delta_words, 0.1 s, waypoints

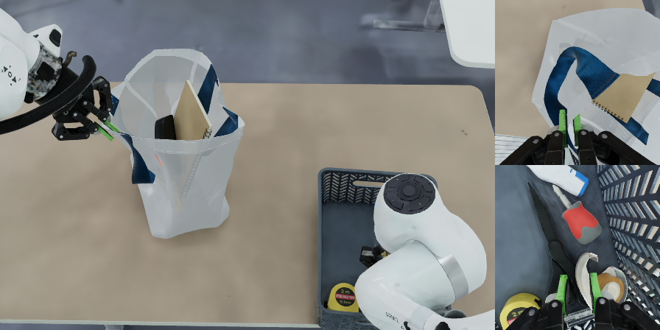R 280 989 422, 19 98 9, 94 -15 -32, 24. L -254 817 633, 43 90 9, 65 -38 65, 7. Camera 1045, 0 83 56, 100 0 0

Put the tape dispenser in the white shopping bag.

R right 1 down 8 near 1 tipaway 0 L right 0 tipaway 0 close 7
